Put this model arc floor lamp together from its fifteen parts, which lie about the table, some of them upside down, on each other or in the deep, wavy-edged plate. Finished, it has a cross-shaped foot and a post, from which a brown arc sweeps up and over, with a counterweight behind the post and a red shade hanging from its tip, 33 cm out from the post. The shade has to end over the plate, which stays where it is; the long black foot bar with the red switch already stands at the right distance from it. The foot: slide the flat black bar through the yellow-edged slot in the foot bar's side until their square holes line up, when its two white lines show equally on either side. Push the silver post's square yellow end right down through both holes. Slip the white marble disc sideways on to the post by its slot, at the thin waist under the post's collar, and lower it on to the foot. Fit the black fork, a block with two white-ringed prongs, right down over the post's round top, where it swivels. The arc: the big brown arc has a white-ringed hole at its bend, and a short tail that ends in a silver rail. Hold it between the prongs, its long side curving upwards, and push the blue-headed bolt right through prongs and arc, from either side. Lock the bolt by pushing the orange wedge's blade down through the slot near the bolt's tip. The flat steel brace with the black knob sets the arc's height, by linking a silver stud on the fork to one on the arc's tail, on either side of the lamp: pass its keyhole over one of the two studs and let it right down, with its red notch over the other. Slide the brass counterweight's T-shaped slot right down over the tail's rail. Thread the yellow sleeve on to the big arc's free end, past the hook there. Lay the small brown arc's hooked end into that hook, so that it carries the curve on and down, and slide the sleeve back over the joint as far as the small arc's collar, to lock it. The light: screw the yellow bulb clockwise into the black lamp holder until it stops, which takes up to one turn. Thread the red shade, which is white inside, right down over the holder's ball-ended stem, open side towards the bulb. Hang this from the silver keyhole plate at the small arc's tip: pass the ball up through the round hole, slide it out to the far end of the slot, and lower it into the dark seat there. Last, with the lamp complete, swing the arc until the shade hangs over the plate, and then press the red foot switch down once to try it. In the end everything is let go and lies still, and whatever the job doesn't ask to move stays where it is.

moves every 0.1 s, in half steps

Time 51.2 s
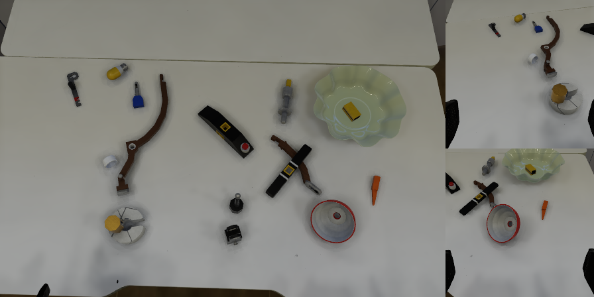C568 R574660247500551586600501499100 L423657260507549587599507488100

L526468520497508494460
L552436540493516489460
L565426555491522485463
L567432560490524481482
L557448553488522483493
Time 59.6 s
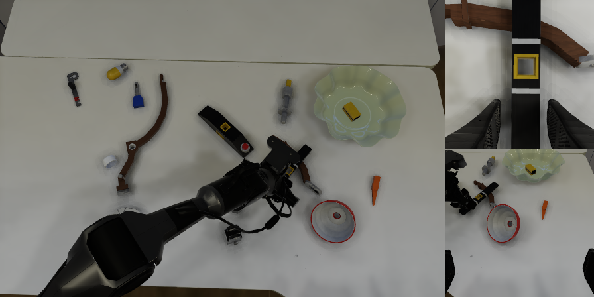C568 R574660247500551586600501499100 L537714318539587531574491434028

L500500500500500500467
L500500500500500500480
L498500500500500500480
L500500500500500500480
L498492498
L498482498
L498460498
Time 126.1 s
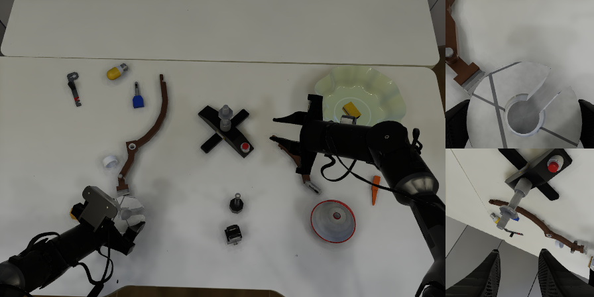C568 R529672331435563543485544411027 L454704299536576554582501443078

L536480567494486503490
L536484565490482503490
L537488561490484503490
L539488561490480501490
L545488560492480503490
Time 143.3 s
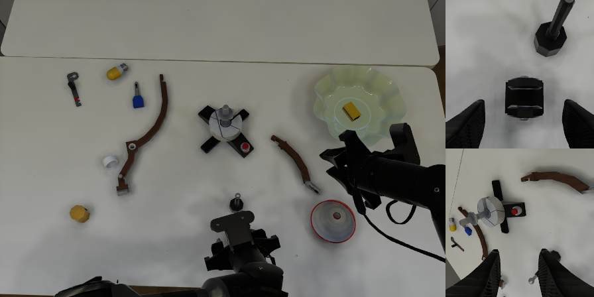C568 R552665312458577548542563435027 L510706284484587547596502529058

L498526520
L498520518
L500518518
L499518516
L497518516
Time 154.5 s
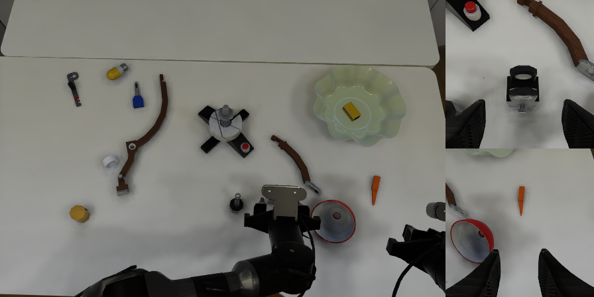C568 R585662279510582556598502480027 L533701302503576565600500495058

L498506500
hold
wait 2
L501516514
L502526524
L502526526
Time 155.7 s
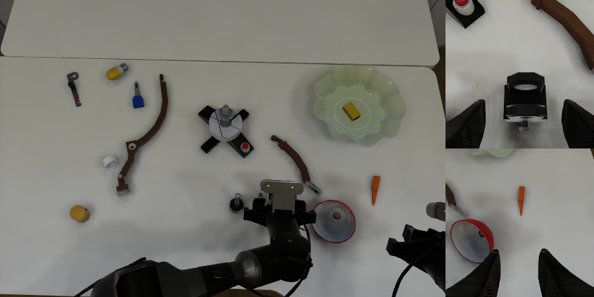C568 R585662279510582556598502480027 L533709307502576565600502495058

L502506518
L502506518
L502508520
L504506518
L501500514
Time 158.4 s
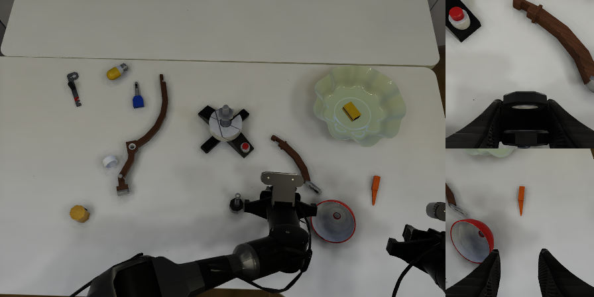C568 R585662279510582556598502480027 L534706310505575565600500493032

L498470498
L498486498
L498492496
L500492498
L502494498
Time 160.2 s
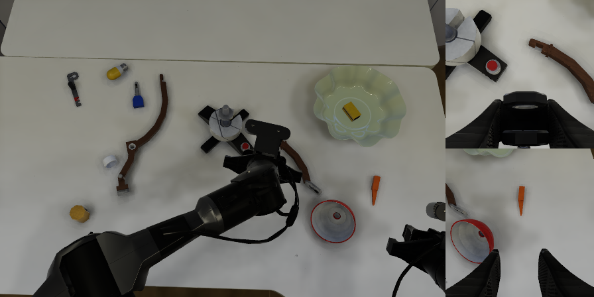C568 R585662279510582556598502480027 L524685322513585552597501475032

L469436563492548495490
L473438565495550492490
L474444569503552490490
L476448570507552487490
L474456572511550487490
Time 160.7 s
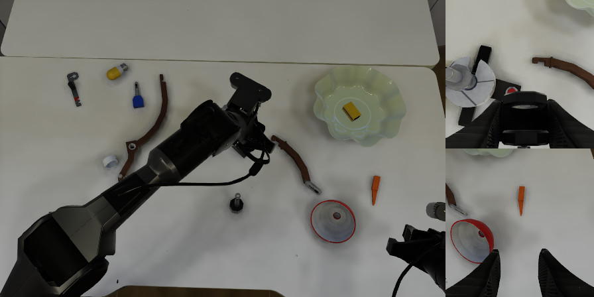C568 R585662279510582556598502480027 L517675334531586540582496443032

L474460574515548485490
L472470575519544484490
L474480571519538486490
L479488560517530488490
L486508545513522493490
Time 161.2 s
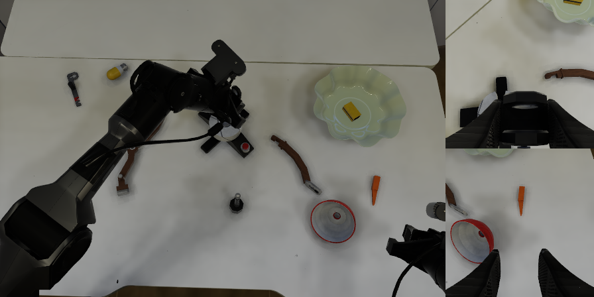C568 R585662279510582556598502480027 L510669346548580535562497422032

L491520535511514493490
L494526529509508493490
L494528527506504495490
L494526525504502496490
L494524523504500496490
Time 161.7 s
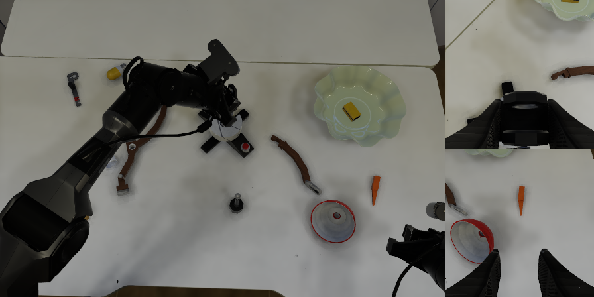C568 R585662279510582556598502480027 L509673349553578534556499417032

L494522523504500496490
L494524523504500496490
L494522521
L496518518
L497514516
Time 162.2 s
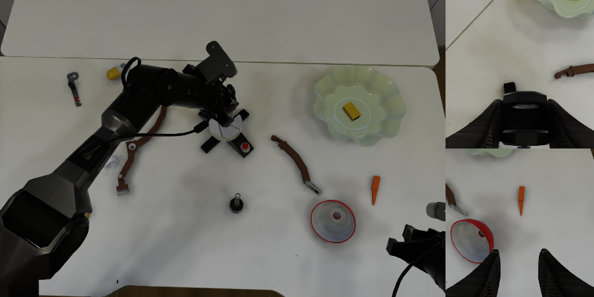C568 R585662279510582556598502480027 L508675350554577534554499416032

L497510514
L497510514
L497510514
L497510514
L499508510
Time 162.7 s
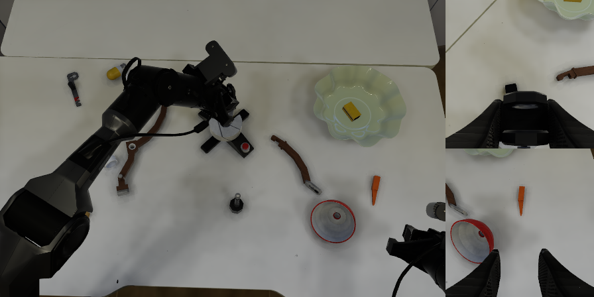C568 R585662279510582556598502480027 L508676351554576535555499416032

L499506506
L498502504
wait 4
L500502500
L500506500
L500508500
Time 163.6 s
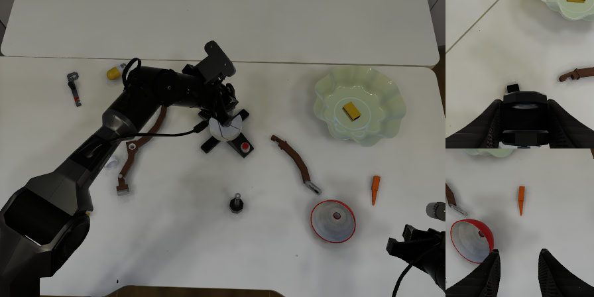C568 R585662279510582556598502480027 L508677352555576536555499417032

L500510500
L500508500
L498506500
L498504498
hold
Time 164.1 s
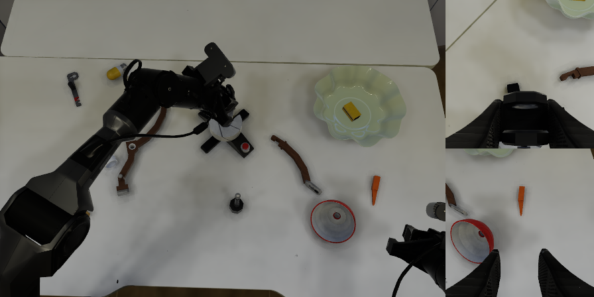C568 R585662279510582556598502480027 L508678352554576535555499417032

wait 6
L500496500
L500498502
L500502500
L500504500
L500506500
L500506502
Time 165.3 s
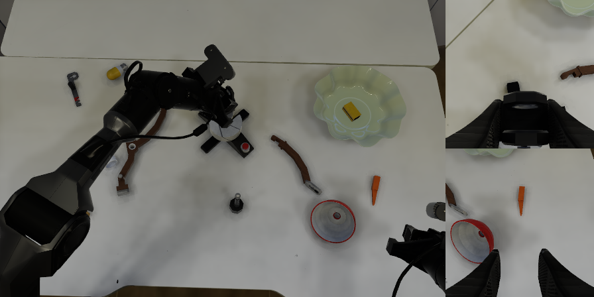C568 R585662279510582556598502480027 L508679352554576535555499417032

L502508500
L500514500
L500518500
L500520500
L502522500
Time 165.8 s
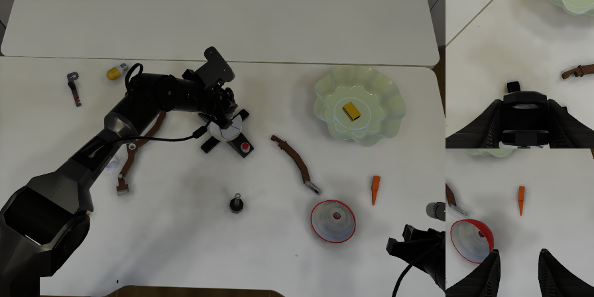C568 R585662279510582556598502480027 L508681352555576536556499417032

L500520500
L500522500
L500524500
L502522500
L502524500
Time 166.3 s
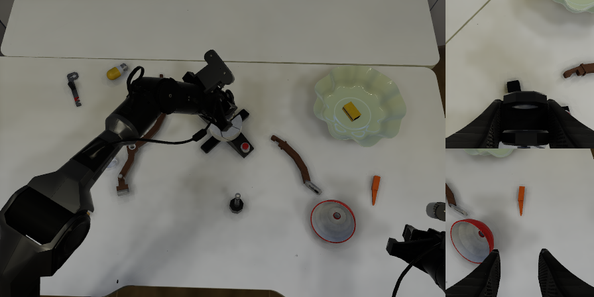C568 R585662279510582556598502480027 L508683352555575536556500417032

L500526500
L500524500
L500520500
L500516500
L500514500
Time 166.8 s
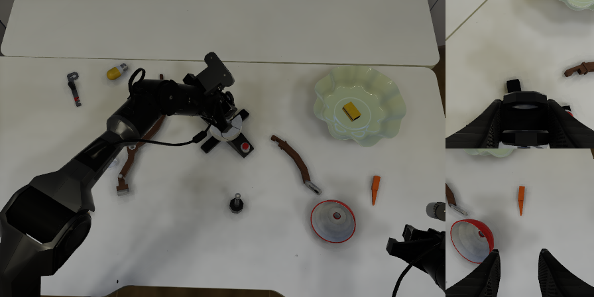C568 R585662279510582556598502480027 L508685352555575536555500417032

L500514500
L500510500
L500508500
L500504500
L500504500
L500504500
L500504500
hold
hold
L500504498
L500504498
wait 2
L500502498500498502514
L500502500500498502514
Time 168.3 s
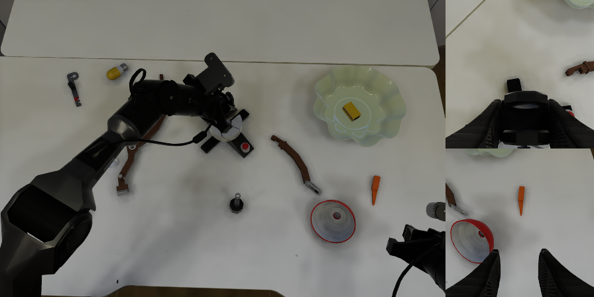C568 R585662279510582556598502480027 L508686352554576536556499417038

L498504500500498502512
L500496500
L500490500
L502488500
L502488500
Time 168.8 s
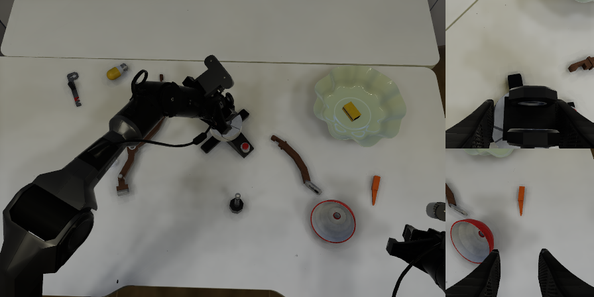C568 R585662279510582556598502480027 L507688352553577536556499417044

L504488500
L504490500
L504492500
L502494500
L500496500
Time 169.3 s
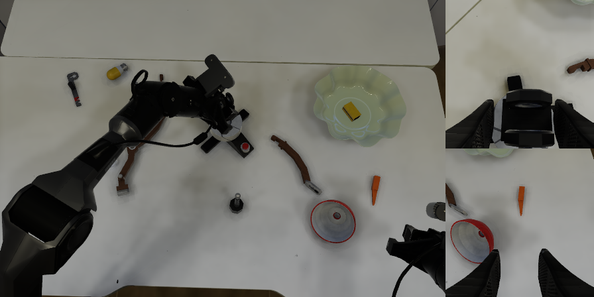C568 R585662279510582556598502480027 L508687352553576536556500417044

hold
hold
hold
hold
L473470484
L443440469496500502500
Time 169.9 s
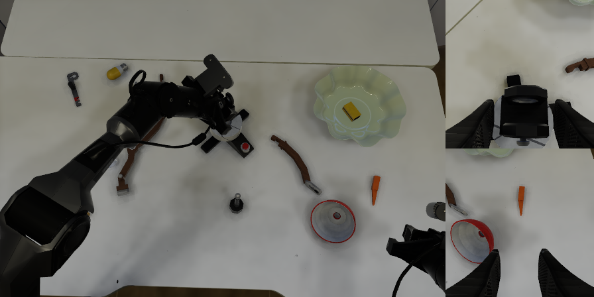C568 R585662279510582556598502480027 L506684351553576536556500417044

L421460473489494513500
L410496486482488522500
L421528491480486524500
L421548493476484526496
L421552493476482526500
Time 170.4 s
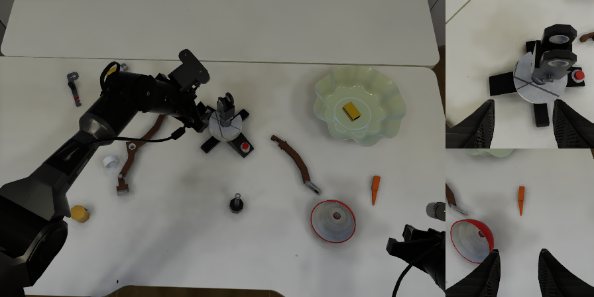C568 R585662279510582556598502480027 L491681349541585534563501422042

L429548494478484524500
L427554494478482526500
L421560495476480528500
L429554496478482524500
L425554496478480526500
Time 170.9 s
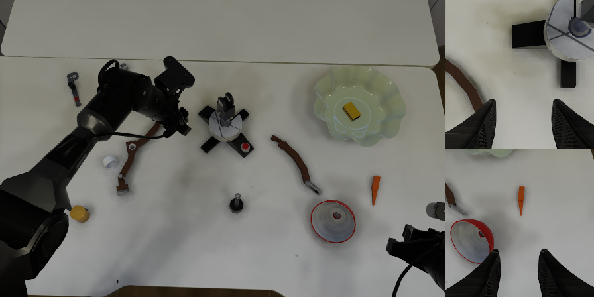C568 R585662279510582556598502480027 L478690348523594527571503430041

L429552496480480524500
L431550494480480524500
L449538494485486517500
L457534494487488515500
L461530495489490513500
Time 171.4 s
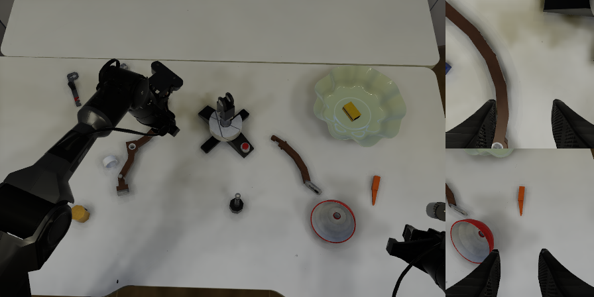C568 R585662279510582556598502480027 L469696348510597521577506436041

L461532495487490513500
L463530493489492513500
L467526495489492511500
L469524495491492511500
L471524492489492511500
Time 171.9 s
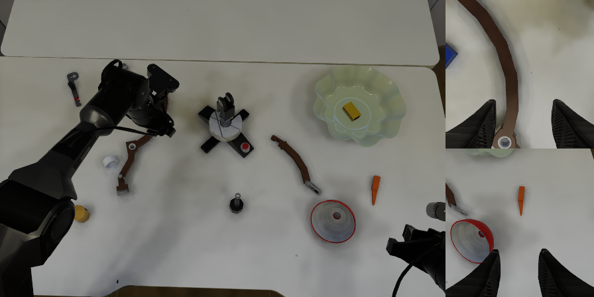C568 R585662279510582556598502480027 L465700348503598518579509440041

L471522492491494511500
L471522492491494509500
L477518494493494507500
L481518494492496505500
L485516493492496505500
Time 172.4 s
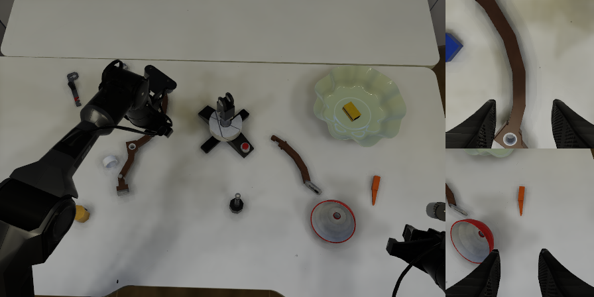C568 R585662279510582556598502480027 L462701348500598517580510441041

L485514491492498505500
L485514493492498505500
L487512493492498505500
L490510495494498503500
L494504497
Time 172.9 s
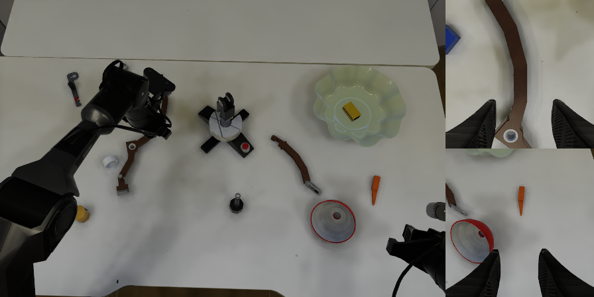C568 R585662279510582556598502480027 L461703347498599514580510441041

hold
hold
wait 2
L500520504
L501536508
L501538508
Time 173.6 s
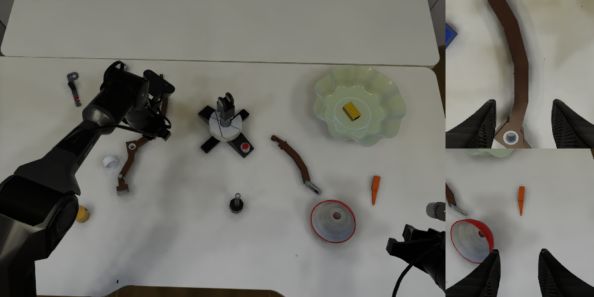C568 R585662279510582556598502480027 L460706346498599512581509442041

L501536508
L503532508
L501530508
L501528508
L501524506
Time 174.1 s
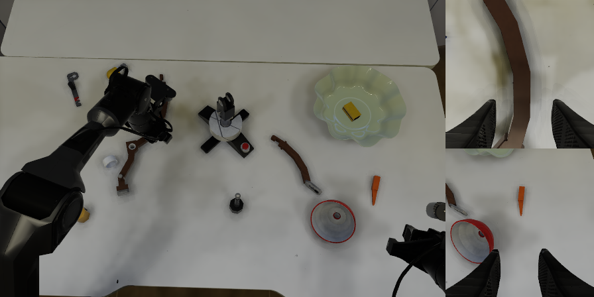C568 R585662279510582556598502480027 L460711347498599512581509442041

L501522506
L501522506
L501522506
L501518506
L500512504
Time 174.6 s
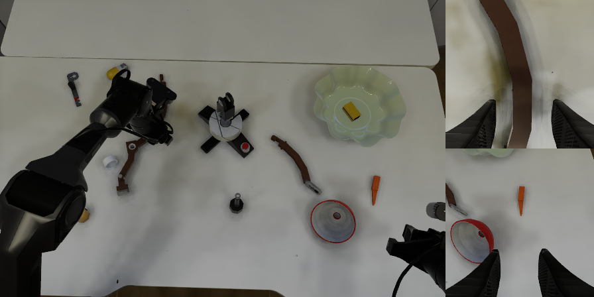C568 R585662279510582556598502480027 L460715348498599512581509442041

L500506504
L500504504
L500504504
L500504504
L500504502
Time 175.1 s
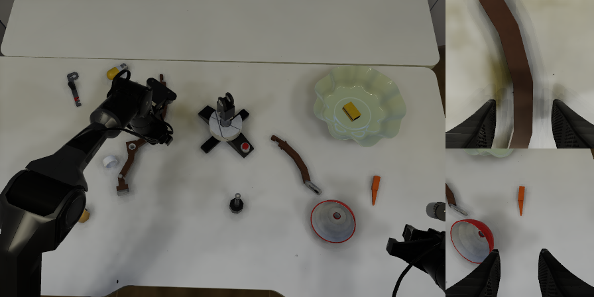C568 R585662279510582556598502480027 L460715348498599513581509442041

hold
hold
hold
hold
L500500500500500500460
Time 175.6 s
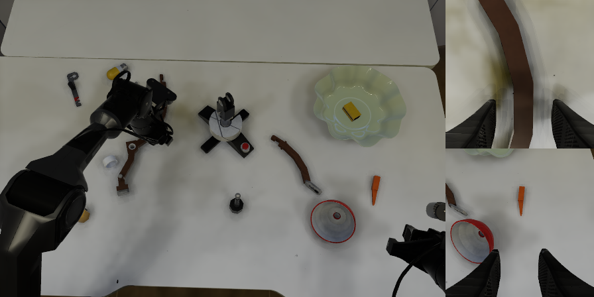C568 R585662279510582556598502480027 L460715348498599513581509442033

L500500500500500500460
L502500500500500500475
L500500500500500500488
L500500500500500500488
L500498500500500500488
L502488500
L502478500
L500458498
L500436500
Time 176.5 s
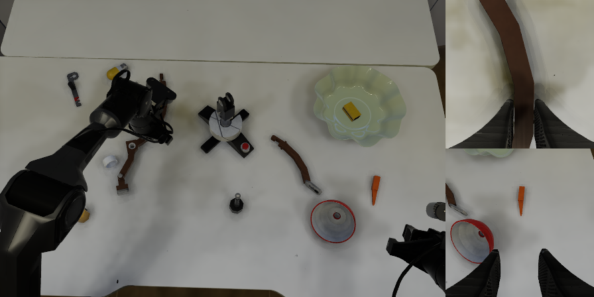C568 R585662279510582556598502480027 L460714348498599513581509442014

L500442500
L500458500
L500476498
L500484498
L502484498
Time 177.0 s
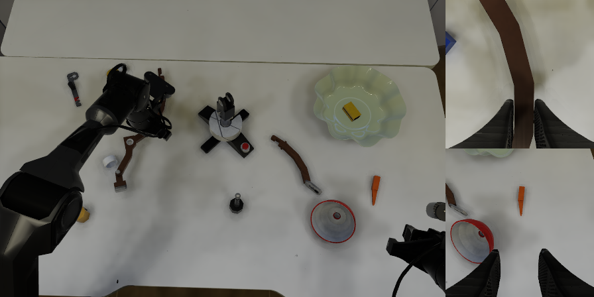C568 R585662279510582556598502480027 L460709349498599514581510442014

L502484498
L502486500
L502490500
L502494500
hold
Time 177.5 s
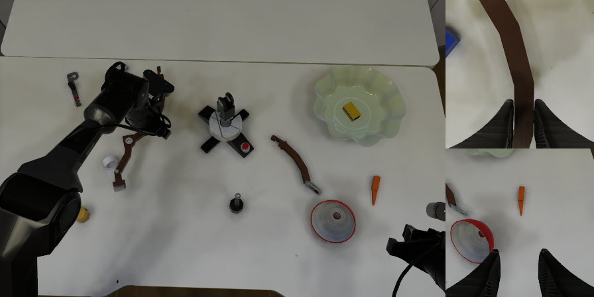C568 R585662279510582556598502480027 L460707349498599514581510442014

hold
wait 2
R497496508505488490500
R494490519510474479500
R492492527514466471500
R495498531511464467500
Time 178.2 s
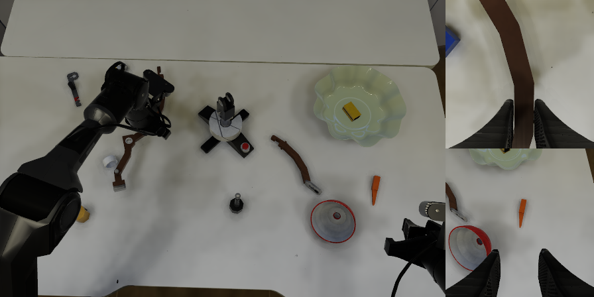C568 R585660283511577563599493491027 L460707348498599514581510442014

R497502532511464465500
R497502536511464463500
R497504538511464463500
R496506543511466463500
R492510543509466461500
